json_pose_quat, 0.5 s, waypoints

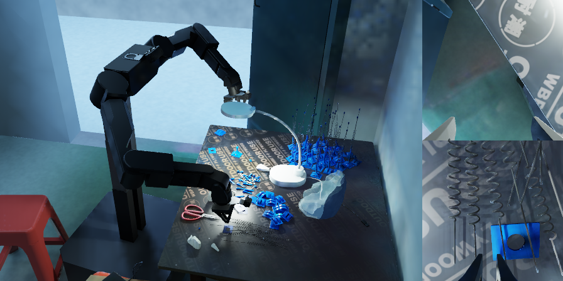R 519 -316 27, 18 0 -98, 8 -100 1, 11. L 338 385 73, 25 -11 -96, -42 -91 0, 59. Camera 880 -1461 1204, -29 77 -56, 94 35 0
{"right": {"position": [0.519, -0.316, 0.027], "rotation": [0.004, 0.995, 0.039, 0.088], "gripper": 0.011}, "left": {"position": [0.338, 0.385, 0.073], "rotation": [0.028, 0.967, -0.214, 0.135], "gripper": 0.059}}

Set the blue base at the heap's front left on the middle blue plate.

{"right": {"position": [0.522, -0.307, 0.027], "rotation": [0.000, 0.995, 0.042, 0.091]}, "left": {"gripper": 0.060}}
